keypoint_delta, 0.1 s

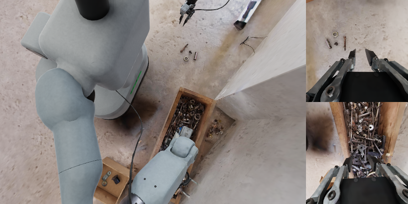R 110 866 -103, 1 100 -6, 90 -3 -43, 48. L 203 979 708, -24 90 -36, -77 5 63, 29. Camera 1121, 0 99 15, 100 0 0

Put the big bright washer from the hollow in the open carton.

R548515536501501490512496493 L500500500496500503503500497
